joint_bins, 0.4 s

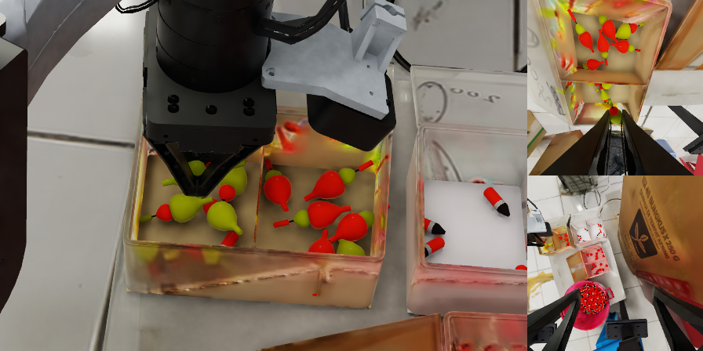R joints 15 78 98 -84 8 13, 279 -181 306, 45 -2 -89, -1 -100 1, 98. L joints -13 138 130 -87 0 58, 434 132 82, -10 2 -100, -94 -33 9, 16. Camera 0 -3 703, 57 13 -81, 30 -95 6

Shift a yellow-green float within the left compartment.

128 128 128 128 128 128 255 128 128 127 129 128 128 31
